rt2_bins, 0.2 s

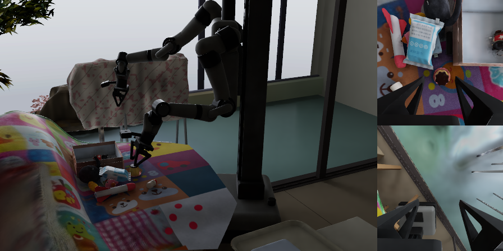R 596 -295 119, 14 0 -99, 0 -100 0, 89. L 415 355 67, 46 18 -87, 38 -93 0, 67. Base. Camera 125 1990 822, 4 -94 -34, -100 -4 0

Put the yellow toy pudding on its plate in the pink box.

0 128 128 128 128 128 128 2 128 129 114 128 128 129 63 128 128 128
